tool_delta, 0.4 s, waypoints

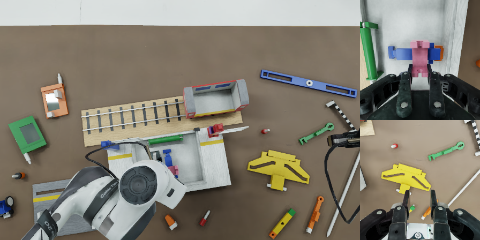R 401 612 41, 0 100 1, 100 0 8, 30. L -50 812 -46, 6 100 1, 16 0 -99, 29. Camera 873, 1 99 15, 100 -1 0

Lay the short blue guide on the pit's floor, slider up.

R500500500500500500499 L502498501501501501471
